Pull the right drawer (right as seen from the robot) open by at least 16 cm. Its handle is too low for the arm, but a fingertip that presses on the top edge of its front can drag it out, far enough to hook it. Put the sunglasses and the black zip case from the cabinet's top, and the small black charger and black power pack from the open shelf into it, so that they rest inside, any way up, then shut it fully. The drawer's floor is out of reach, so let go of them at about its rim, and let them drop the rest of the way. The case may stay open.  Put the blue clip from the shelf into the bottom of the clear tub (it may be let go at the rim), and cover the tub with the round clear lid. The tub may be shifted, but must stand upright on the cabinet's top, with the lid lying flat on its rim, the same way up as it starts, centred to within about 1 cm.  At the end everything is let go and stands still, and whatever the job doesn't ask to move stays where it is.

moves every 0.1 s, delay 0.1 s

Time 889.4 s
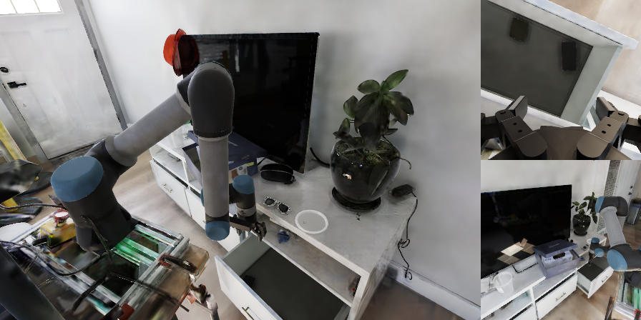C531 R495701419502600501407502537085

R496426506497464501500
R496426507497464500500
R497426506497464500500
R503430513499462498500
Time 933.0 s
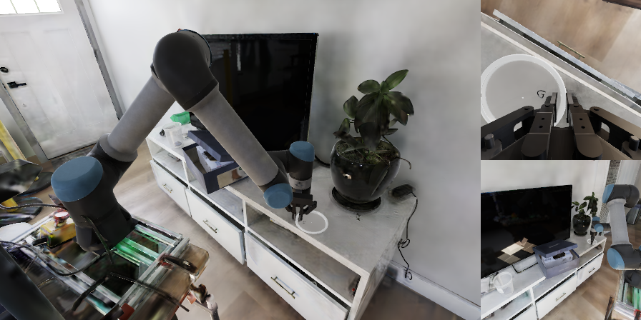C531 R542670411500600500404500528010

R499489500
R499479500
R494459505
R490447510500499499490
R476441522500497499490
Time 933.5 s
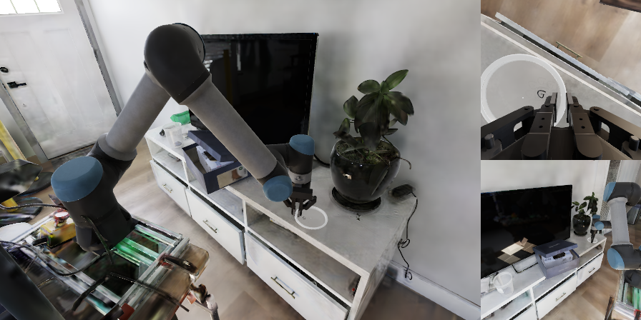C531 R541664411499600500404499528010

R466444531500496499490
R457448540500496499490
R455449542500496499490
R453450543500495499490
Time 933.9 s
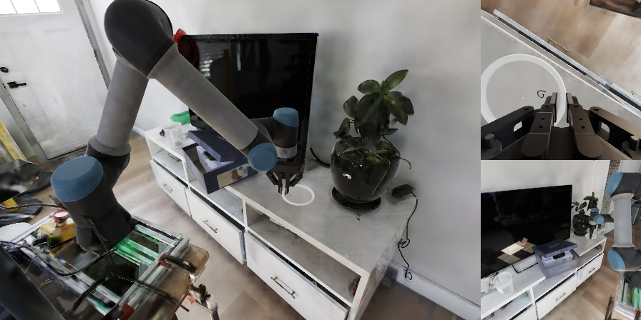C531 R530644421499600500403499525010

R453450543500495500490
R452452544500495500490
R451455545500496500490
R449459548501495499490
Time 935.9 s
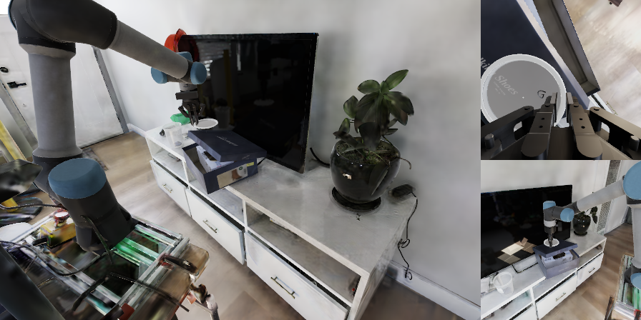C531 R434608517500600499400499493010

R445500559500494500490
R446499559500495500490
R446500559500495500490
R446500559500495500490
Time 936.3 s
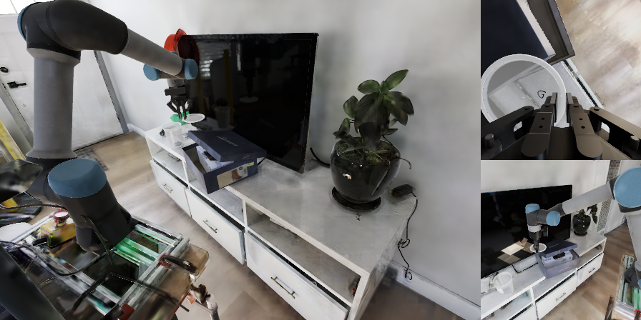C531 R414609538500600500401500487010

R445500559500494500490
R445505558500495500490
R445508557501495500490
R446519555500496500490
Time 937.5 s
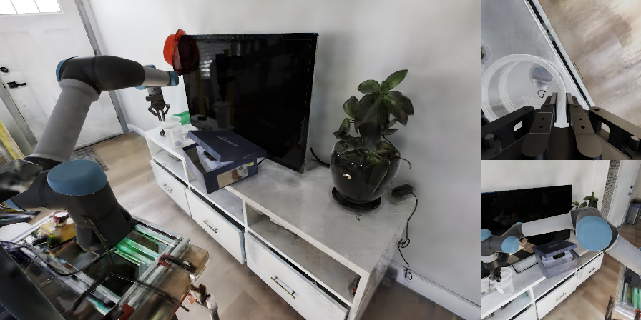C531 R370628584500600500403500477010

R496500501
R496499500
R496499500
R498499500
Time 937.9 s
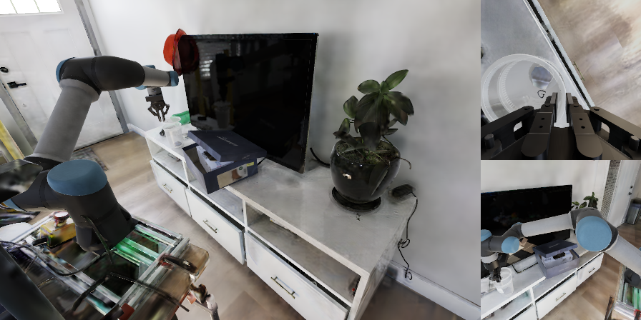C531 R370628584500600499403500477010

hold
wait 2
R499507501
R499514502
R499518502
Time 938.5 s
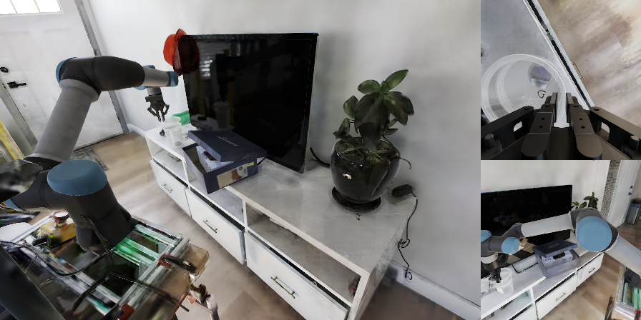C531 R369628584500600500403500477010

R499518501
R499515500
R500514499
R500509499
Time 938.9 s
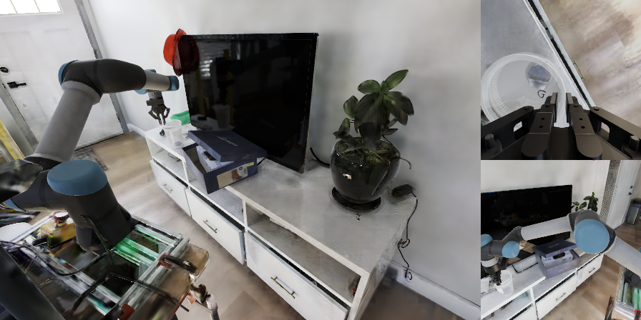C531 R369634585500600500403500477010

R500506498
R500503499
R500503499
hold
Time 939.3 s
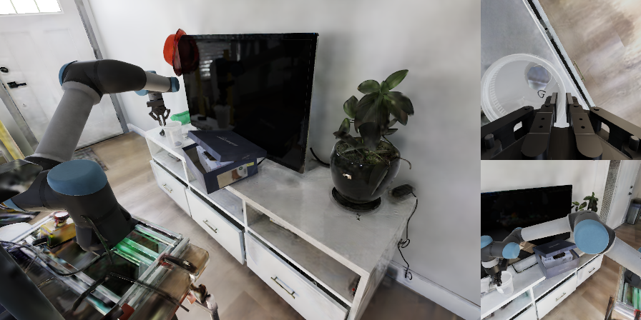C531 R369635584500600500403500477010

R500502499
R500502499
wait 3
R500500500500499500520
R500499500500499500520
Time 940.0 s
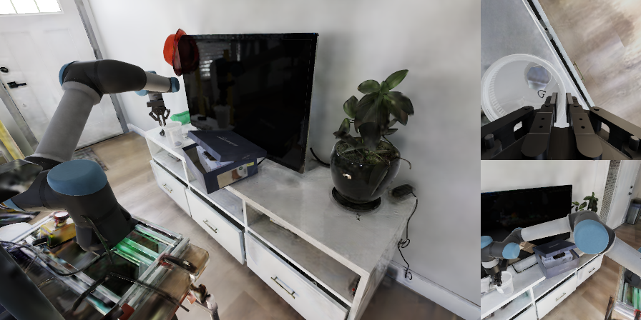C531 R369636584500600500403500477010

R500499500500500500520
R500499500500500500510
hold
hold
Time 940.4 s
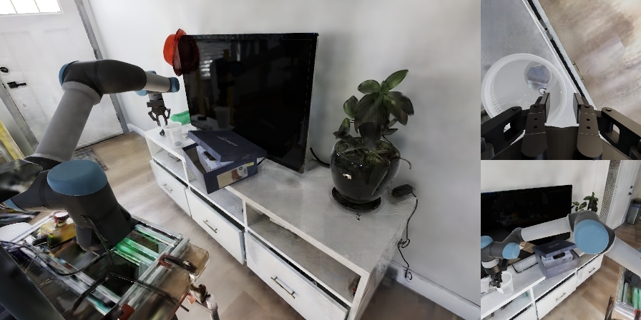C531 R369636584500600500403500477030

hold
R500490500
R501480499
R501472498500500500512
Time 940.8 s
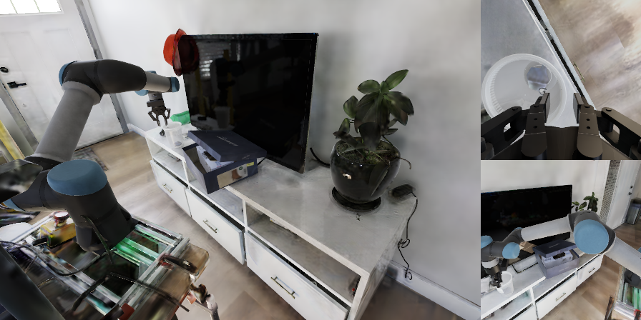C531 R369634584500600499403500476030

R502469497501500500512
R503469495501500500526
R504470494501500500515
R504472493501500500528
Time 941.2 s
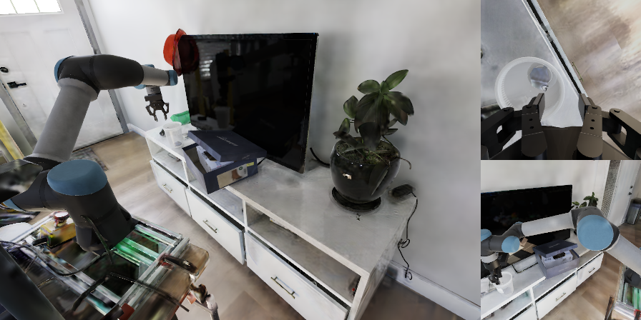C531 R369627583500600499403499476043

R504473493501501500516
R504476494501501500524
R505479495500500500512
R504484496500500500513
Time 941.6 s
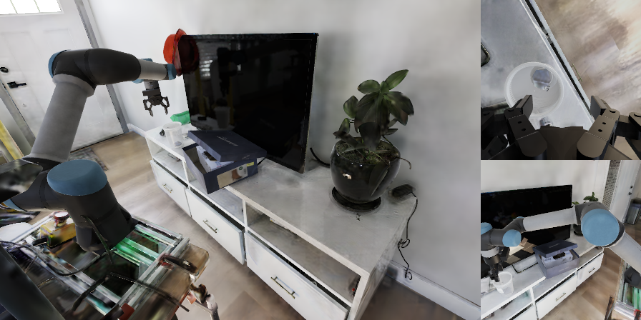C531 R369619580500600499403499477072

R504488497
R503491499
R503493500
R503494501
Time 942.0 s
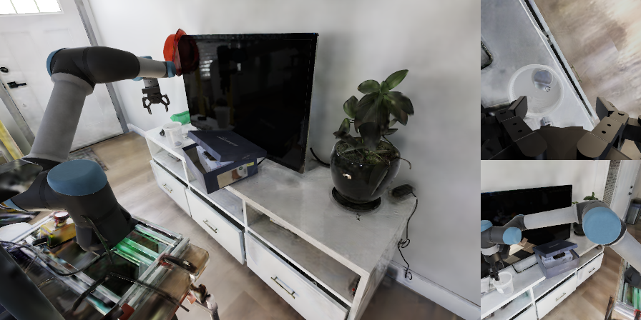C531 R370616579499600499403499477085

R503495501
R502496501
R501497500
hold
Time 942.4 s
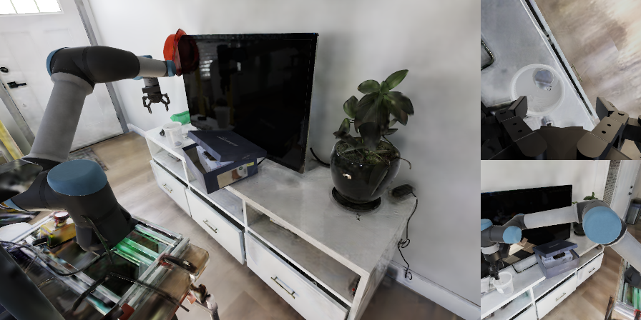C531 R370615579500600499403499477085

hold
hold
hold
hold
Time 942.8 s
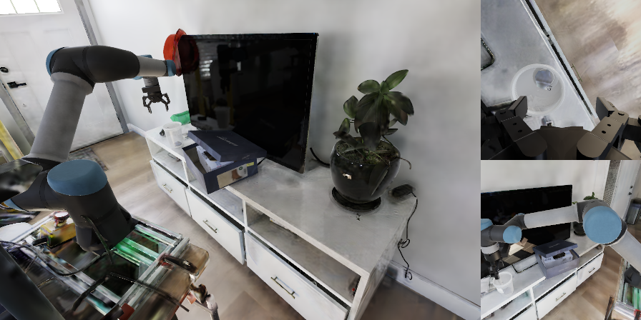C531 R370614579500600499403499477085

hold
hold
hold
hold
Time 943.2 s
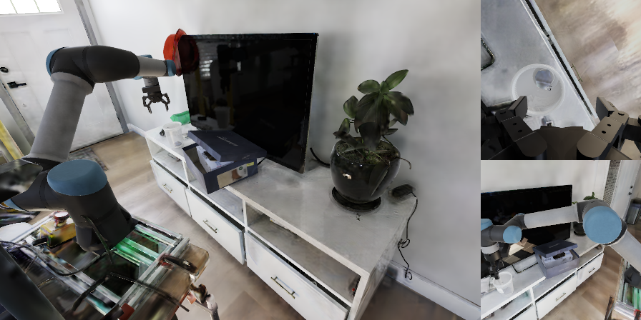C531 R370614579500600499403499477085

hold
hold
hold
hold
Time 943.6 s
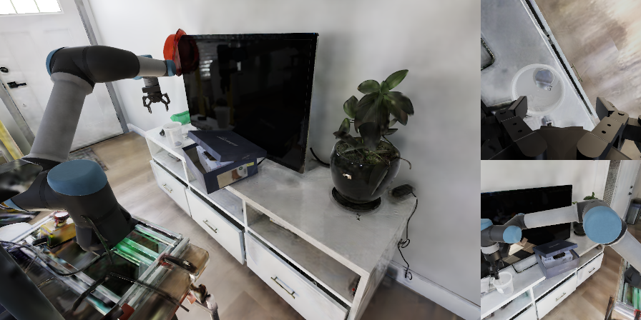C531 R370614579500600499403499477085

done
